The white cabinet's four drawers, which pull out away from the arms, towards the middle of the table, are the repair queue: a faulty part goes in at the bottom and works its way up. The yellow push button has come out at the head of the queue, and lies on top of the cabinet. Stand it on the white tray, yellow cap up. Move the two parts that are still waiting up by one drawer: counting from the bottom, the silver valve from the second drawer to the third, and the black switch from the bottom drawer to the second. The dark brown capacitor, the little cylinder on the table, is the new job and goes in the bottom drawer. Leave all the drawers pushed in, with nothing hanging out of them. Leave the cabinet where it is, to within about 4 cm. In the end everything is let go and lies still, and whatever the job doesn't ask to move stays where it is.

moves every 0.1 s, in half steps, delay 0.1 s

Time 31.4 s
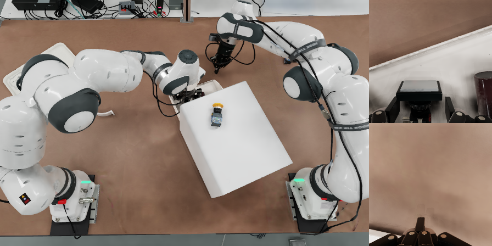C568 R535750422476589462588536530000e598641348 L496748377500600500600500508062e418616316

L496498498
L496496496
L498496496
L498496498
L498496498
L498496498
L498496498
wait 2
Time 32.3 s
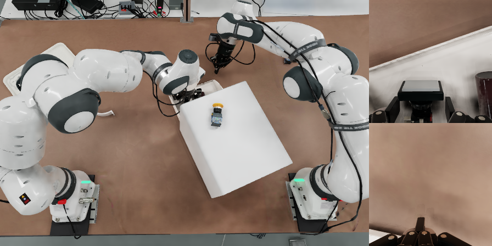C568 R535750422476589462588536530000e598641348 L495748377499600500600501508062e418615315

hold
hold
hold
L498502498500500500460
L498502498500500500460
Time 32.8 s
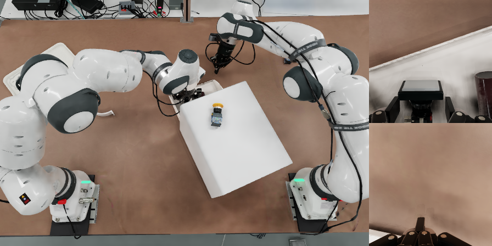C568 R535750422476589462588536530000e598641348 L495747377499600500600501508062e418615315

L498502498500500500460
L498502498500500500460
L498500498500500498469
L498500498500500498470
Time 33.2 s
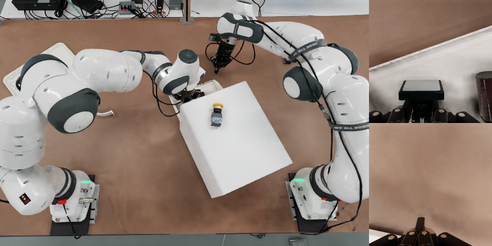C568 R535750422476589462588536530000e598641348 L495748377499600500600501508030e418615315

L500500500500500498470
hold
hold
hold
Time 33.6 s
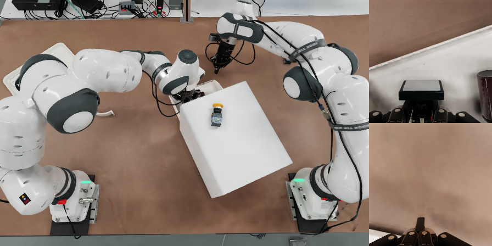C568 R535750422476589462588536530000e598641348 L495748377499600500600501508030e418615315

hold
L502480502
L502460500
R474500489 L500432500498494500490
